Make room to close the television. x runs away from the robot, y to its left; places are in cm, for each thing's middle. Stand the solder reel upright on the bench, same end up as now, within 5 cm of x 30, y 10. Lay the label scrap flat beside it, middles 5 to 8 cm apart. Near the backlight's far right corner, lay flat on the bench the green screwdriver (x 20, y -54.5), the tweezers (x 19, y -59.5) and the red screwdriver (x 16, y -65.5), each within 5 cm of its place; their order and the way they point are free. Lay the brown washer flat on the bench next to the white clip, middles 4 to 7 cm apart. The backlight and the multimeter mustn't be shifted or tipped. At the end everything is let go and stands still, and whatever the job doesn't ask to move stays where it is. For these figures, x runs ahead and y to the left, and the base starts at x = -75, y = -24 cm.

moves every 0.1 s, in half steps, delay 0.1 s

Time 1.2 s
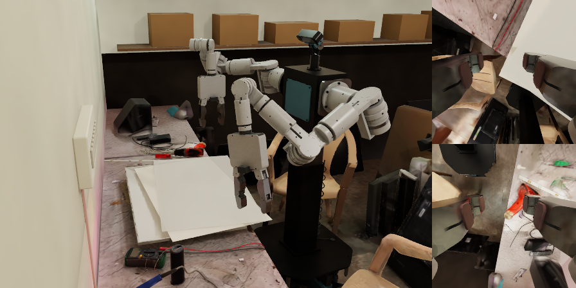C520 R496673810500600498407499464101e499612875 L537685586513597481432522570102e585630597 E500545

L450484438457438519500e468484545
L455476440457444521500e473486543
L457466441456450523500e473484543
L459456446460458524500e478486538
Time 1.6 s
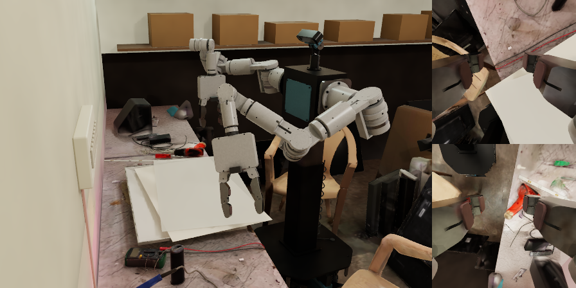C520 R496673810500600498407499464101e499612875 L526681570515587454404525515102e579626606 E500545

L465452455462464523500e481488535
L470452462467472523500e485490531
L473458471473480519500e488494523
L480468481481486514500e492494520
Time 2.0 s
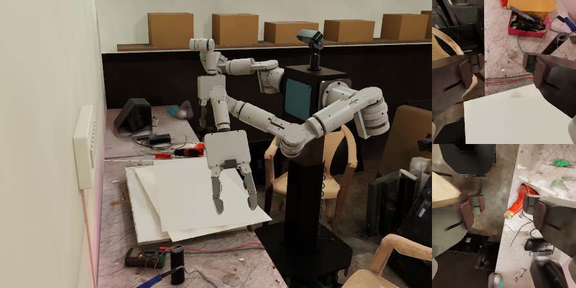C520 R496673810500600498407499464101e499612875 L519671559515575435401507485102e575624613 E500545

L488482493490492509500e495498513
L495494502e498500504
L496500505
L496502505
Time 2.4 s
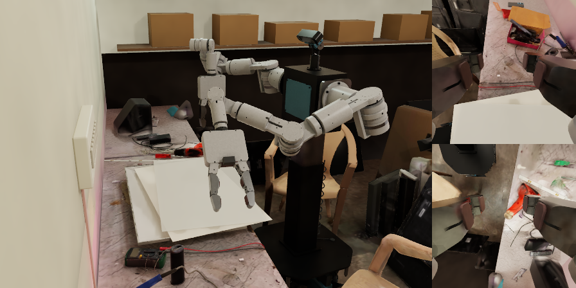C520 R496673810500600498407499464101e500612875 L517667556515570431402501480102e574623615 E500545

L497502507
L497502507
L496502505
L497500503
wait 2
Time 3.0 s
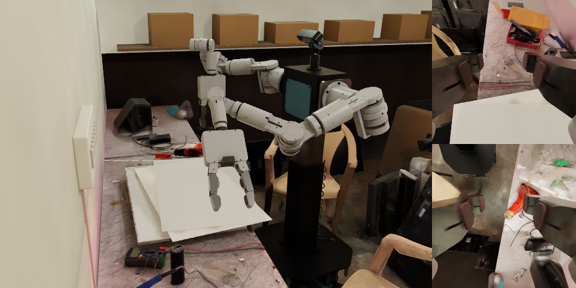C520 R496673810500600498407499464101e499612875 L517667557515571431402501480102e573623615 E500545

B505500500
B510500500
B515500499
B519500500
B520500500
B520500500
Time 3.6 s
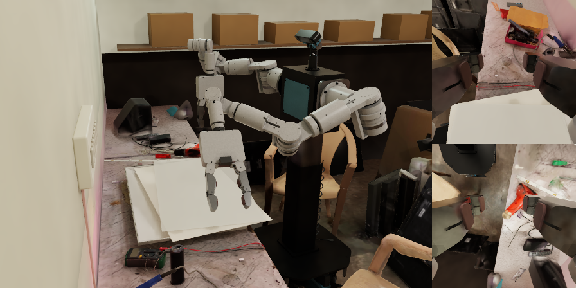C520 R493673809500600498407499464101e497612874 L515667556515571431402501480102e571623614 E500545

B520500500
B520500500
B520500500
B520500500
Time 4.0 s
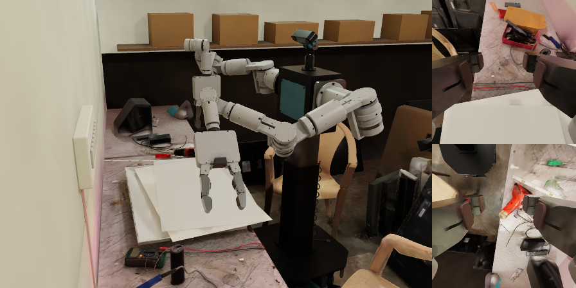C520 R488673807500600498407499464101e492612872 L509667554515571431402501480102e566623612 E500545

B520500500
B520500500
B520500500
B520500500
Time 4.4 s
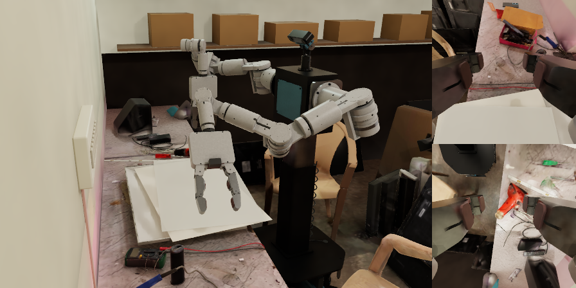C520 R484673805500600498407499464101e487612870 L505667552515571431402501480102e561623610 E500545

B520500500
B520500500
B520500500
B520500500
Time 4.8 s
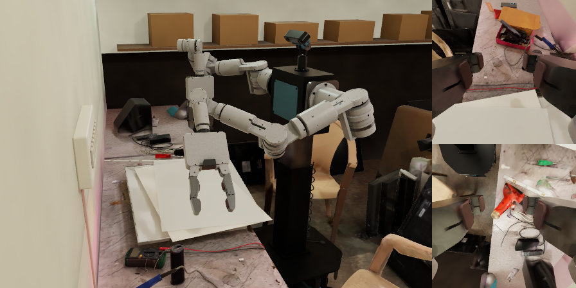C520 R479673803500600498407499464101e483612868 L500667550515571431402501480102e557623608 E500545

B520500500
B520500500
B520500500
B520500500
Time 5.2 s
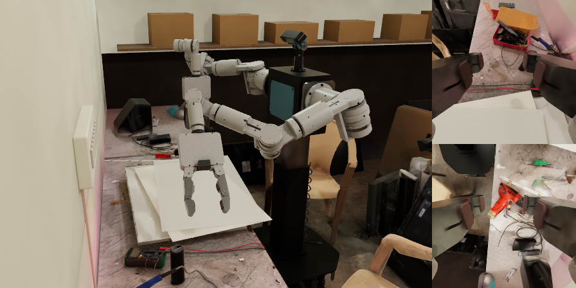C520 R475673801500600498407499464101e479612867 L496667548515571431402501480102e553623607 E500545

B520500500
B520500500
B519500500
B519500500
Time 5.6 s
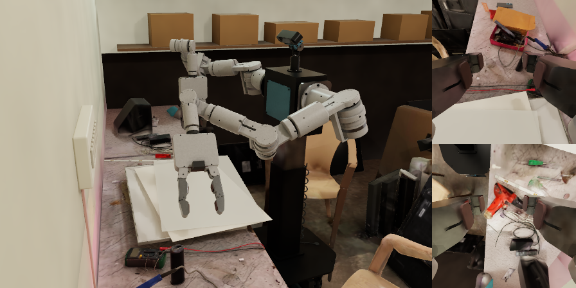C520 R470673799500600498407499464101e473612864 L491667546515571431402501480102e547623605 E500545

B519500500
B520500500
B520500500
B520500500
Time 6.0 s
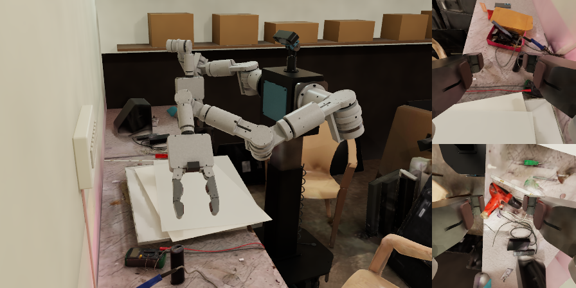C520 R466673797500600498407499464101e469612863 L487667544515571431402501480102e544623603 E500545

B520500500
B520500500
B520500500
B520500500
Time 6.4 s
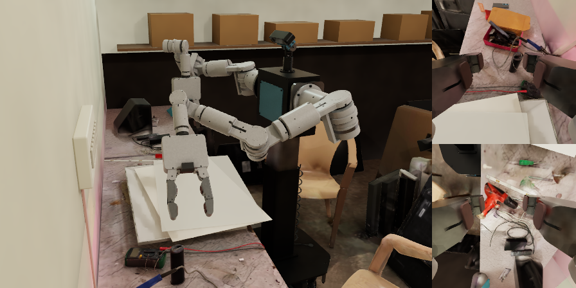C520 R460673795500600498407499464101e464612861 L482667542515571431402501480102e538623601 E500545

B520500500
B520500500
B520500500
B520500500
